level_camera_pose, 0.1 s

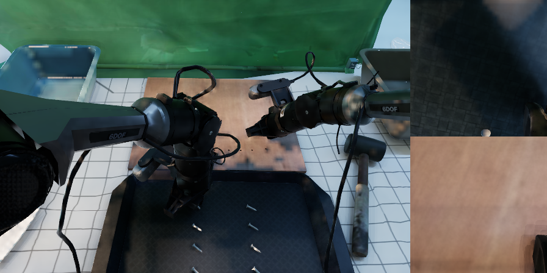R 156 502 485, -20 82 54, 93 -2 36, 0. L -10 506 292, 0 100 2, 52 -2 86, 6. Camera 531, 2 74 67, 100 -3 0
R539625371480582554593498536000 L498627323500600502552498586006

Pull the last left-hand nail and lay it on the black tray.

L498627323500600502551498586005
